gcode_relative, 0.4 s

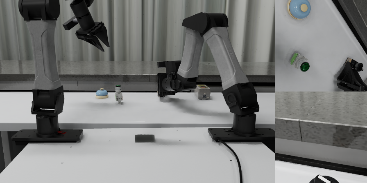R 462 -87 19, 95 24 -20, 25 -97 0, 26. L 323 157 247, 42 -31 -85, 62 -58 52, 30. Camera -742 17 307, 97 1 -23, 1 -100 -1

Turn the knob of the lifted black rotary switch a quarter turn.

T1 G91 G1 X0.0 Y0.0 Z0.0 A0.0 B0.0 C0.0 S0.0
T2 G91 G1 X-0.8 Y-11.3 Z1.3 A-3.6 B2.6 C2.3 S31.1
